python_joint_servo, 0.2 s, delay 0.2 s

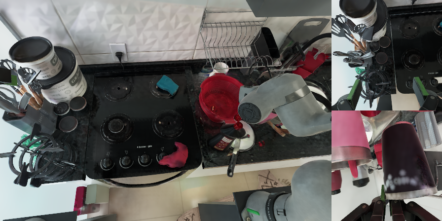R joints 122 0 -120 -157 -114 124 -10, 460 -556 231, 54 -75 -39, 84 52 17, 10. L joints -5 -62 -9 -160 -3 127 -6, 352 333 469, 49 0 -87, -3 -100 -1, 91. Camera 75 -15 790, 47 -9 -88, -10 -99 5
right.servo_j([2.121, -0.003, -2.096, -2.748, -1.983, 2.161, -0.166])
right.gripper.move(0.010)
left.servo_j([-0.091, -1.079, -0.157, -2.795, -0.059, 2.225, -0.105])
left.gripper.move(0.091)

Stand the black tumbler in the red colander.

right.servo_j([2.166, 0.171, -2.096, -2.763, -1.936, 2.475, -0.065])
right.gripper.move(0.000)
